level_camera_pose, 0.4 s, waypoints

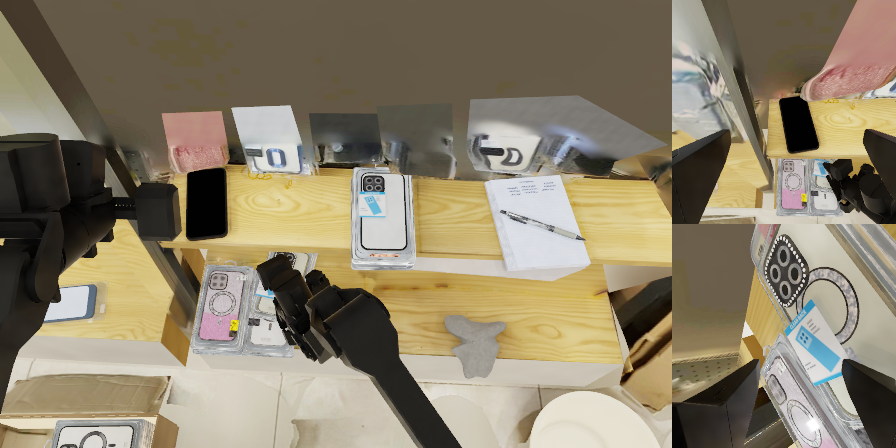R -139 1027 425, -47 60 65, 27 79 -54, 54. L -272 557 358, 3 64 77, 100 0 -4, 86. Camera 1100, -1 87 49, 100 1 0
R465757356453560565527579446054 L432639340503564577600500496086

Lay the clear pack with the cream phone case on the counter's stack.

R465757355453561564528579445054
